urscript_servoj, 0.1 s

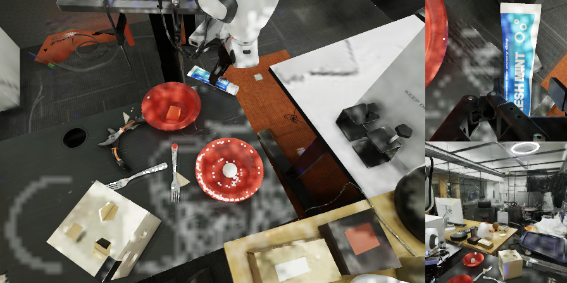R joints 32 50 2 -131 -33 161 3, 299 216 41, -16 -28 -95, -88 48 1, 59. Camera 834 207 624, -45 0 -89, -2 100 0
servoj([0.5506, 0.8657, 0.0307, -2.2895, -0.5832, 2.8161, 0.0578])
rq_move(83)

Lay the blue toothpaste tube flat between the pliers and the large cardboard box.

servoj([0.5639, 0.9320, 0.0151, -2.2402, -0.5879, 2.8440, 0.0692])
rq_move(84)
